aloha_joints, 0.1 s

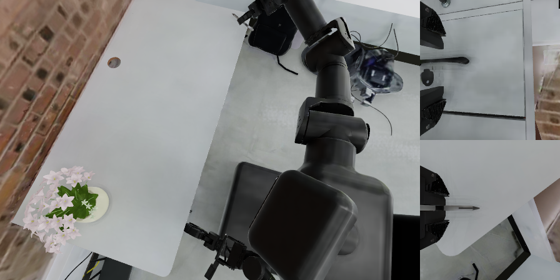R joints 8 -72 -43 -64 -41 72 23, 325 -826 37, 48 -29 -83, -52 -86 -1, 7. L joints 33 25 -31 -106 103 -27 -23, 313 139 -164, 97 -17 -18, 17 -3 98, 55. Camera 237 10 778, 8 -28 -96, -96 -29 0
[0.584, 0.434, -0.549, -1.849, 1.798, -0.465, -0.409, 0.67, 0.144, -1.252, -0.755, -1.124, -0.724, 1.250, 0.404, 0.09]

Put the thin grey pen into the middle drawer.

[0.630, 0.452, -0.546, -1.889, 1.790, -0.478, -0.416, 0.68, 0.150, -1.275, -0.785, -1.138, -0.720, 1.271, 0.415, 0.00]
